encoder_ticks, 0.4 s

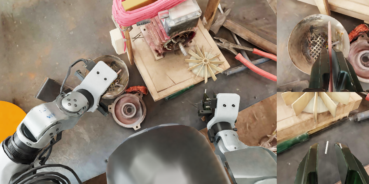R joints 35 -49 25 -58 44 4 -56, 150 -199 49, 78 -24 -58, -33 -94 -6, 20. L joints -63 63 -33 -32 -88 74 11, 264 59 93, 38 -49 -79, -86 -50 -10, 5. Camera 114 22 670, 18 -6 -98, -31 -95 0
2442,1495,2337,1392,2544,2090,1416,20,1327,2766,1676,1689,1050,2887,2177,5

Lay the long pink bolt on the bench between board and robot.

2442,1495,2337,1392,2544,2090,1416,20,1350,2759,1688,1588,952,2838,2216,0
